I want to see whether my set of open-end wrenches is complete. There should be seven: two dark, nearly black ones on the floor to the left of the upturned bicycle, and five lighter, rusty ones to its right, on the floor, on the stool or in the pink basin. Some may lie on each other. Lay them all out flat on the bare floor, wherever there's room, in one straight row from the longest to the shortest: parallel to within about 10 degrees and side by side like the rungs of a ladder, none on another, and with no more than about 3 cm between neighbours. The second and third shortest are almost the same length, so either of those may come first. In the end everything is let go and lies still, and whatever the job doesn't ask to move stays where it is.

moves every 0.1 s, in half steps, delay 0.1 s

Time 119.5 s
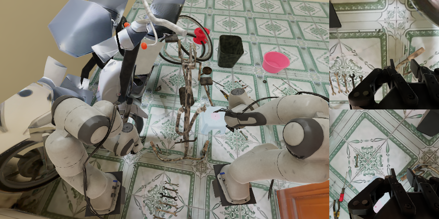C558 R615764370523595480415510449029e609616303 L444791347500600499521501598039e424624318

R610646562496498489500
R608648558497498492540
R607650555498498494540
R608650552499496498540
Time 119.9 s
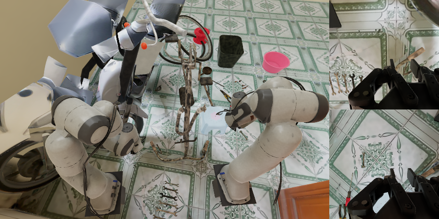C558 R628782380525595483413514452041e599622333 L444791347500600499521501598039e424624318

R605652549501496502540
R604652545503496508536
R602650546504496513527
R601646544506496517517
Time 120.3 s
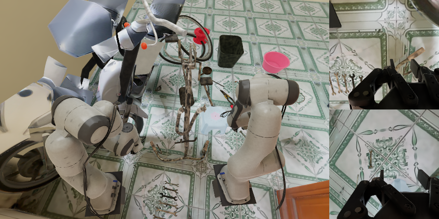C558 R643802387523596486413514453079e602638355 L444791347500600499521500598039e424624318

R602642546509498520508
R602640546510498522500
R601640548512498523500
R594638546513498525500
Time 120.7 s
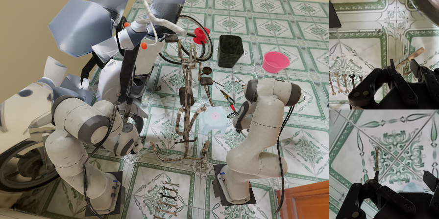C558 R658820392515598490411509455087e622655364 L444791347500600499521501598039e424624318

R587636546515496525500
R568618538513496521500
R549602532510496516500
R525568525506494511500
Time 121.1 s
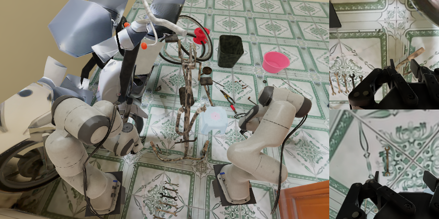C558 R669838396505600496410502457087e641671363 L444791347500600499521501598039e424624318

R510538522504492505500
R502514518501492504500
R501500515501492502500
R503496509501492502500
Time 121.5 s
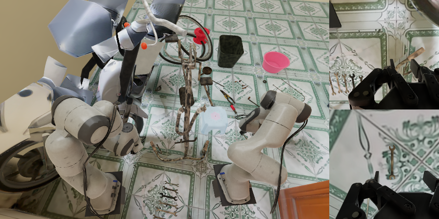C558 R670843398503600497410501456087e646677363 L444791347500600499521500598039e424624318

R505496503501494502500
R504496499
R503498497
R501498496
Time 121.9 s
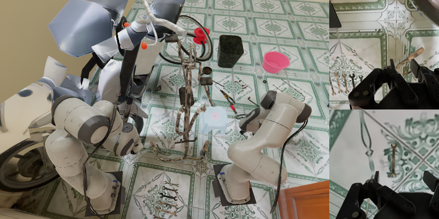C558 R670843399503600498411502454087e646678362 L444791347500600499521500598039e424624318

hold
hold
hold
hold
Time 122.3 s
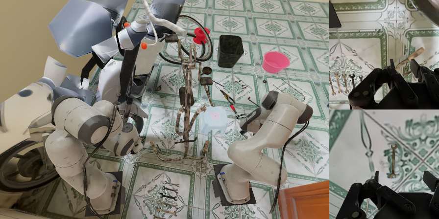C558 R670843399502600498411501454087e647678362 L444791347500600499521500598039e424624318

hold
hold
hold
R506514500500500500460
R512530498501500502460
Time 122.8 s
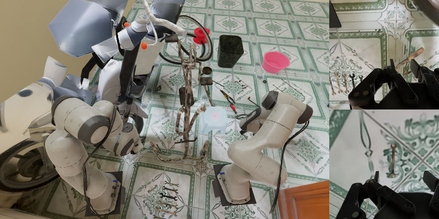C558 R670843399502600498411501454085e648678361 L444791347500600499521500598039e424624318

R516548499503500503460
R521566499506500504466
R517572501506500504475
R511572502505500503485
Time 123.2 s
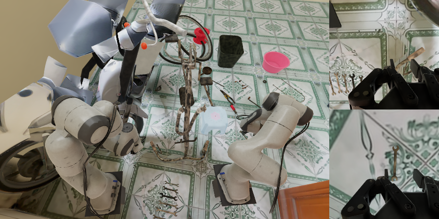C558 R672846398501600498411500454049e649681361 L444791347500600499521500598039e424624318

R504564507
R501554510
R498544513
R499536511
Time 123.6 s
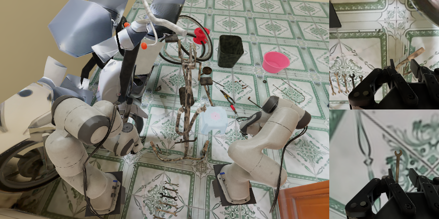C558 R673854397499600498411499454039e652688360 L444791347500600499521500598039e424624318

R501534510
R503532508
R503532508
R500530506
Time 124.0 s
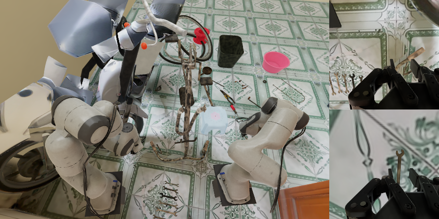C558 R673857398499600498411499454039e652691360 L444791347500600499521500598039e424624318

R500526506
R500522506
R500514506504498499460
R500508506504498499460
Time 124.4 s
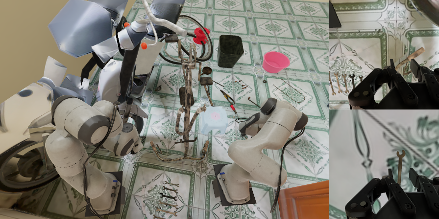C558 R673858398499600498411499454037e652692360 L444791347500600499521500598039e424624318

R499506504504498499463
R496504501502498499473
R496484499502500499483
R496464499502500499483
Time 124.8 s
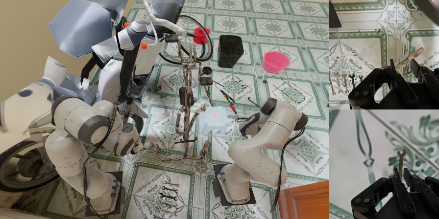C558 R674858399500600499411499454017e652692360 L444791347500600499521500598039e424624318

R496438499502500499483
R493416498
R491414492
R487420487
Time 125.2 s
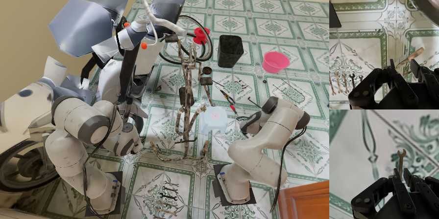C558 R675851401501600500411501454017e652687360 L444791347500600499521500598039e424624318

R486444484
R483466482
R483482482
R486490484
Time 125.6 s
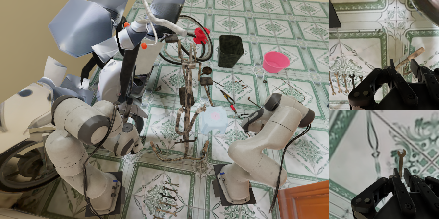C558 R675845400501600500411501454017e651681359 L444791347500600499521500598039e424624318

R487492487
R490492489
R493490492
R496490495
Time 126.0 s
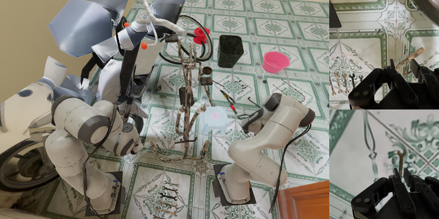C558 R673845399500600499411500454017e651680359 L444791347500600499521500598039e424624318

R499492498
R501496502
hold
R499502504
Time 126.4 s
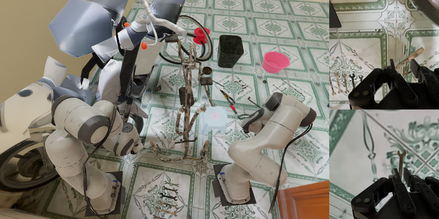C558 R673843398500600499411499454017e651678359 L444791347500600499521500598039e424624318

R499504503
R501504502
R501504502
R501504502
R501504502
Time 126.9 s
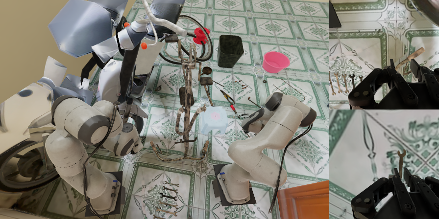C558 R673843399500600499411500454017e650678359 L444791347500600499521500598039e424624318

R501504502
R500504500
R490480495499500496490
R478456493496500495490
R453418480492500488490
R435384469487498481490
R417358461483498476490
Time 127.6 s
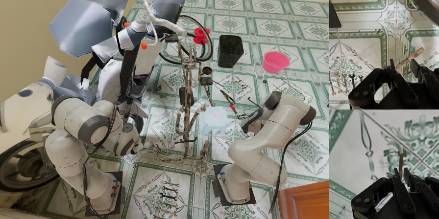C558 R670840398502600499411501454017e646674360 L444791347500600499521500598039e424624318

R402344455481498475490
R399338450482500477490
R399340444482502479490
R402342434481504481490
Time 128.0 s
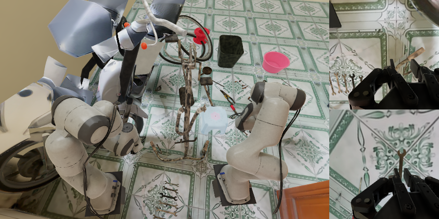C558 R654820393515599491414508450017e621654364 L444791347500600499521500598039e424624318

R405344431482504483490
R407344432482504485490
R405346433485504488490
R405346433487502492490
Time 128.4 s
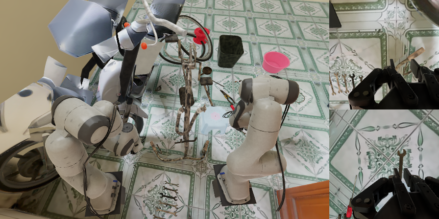C558 R643803387522596484415511449017e604639356 L444791347500600499521500598039e424624318

R405346431487500494490
R406346428489500498490
R406348428490500501490
R405348426491500505490
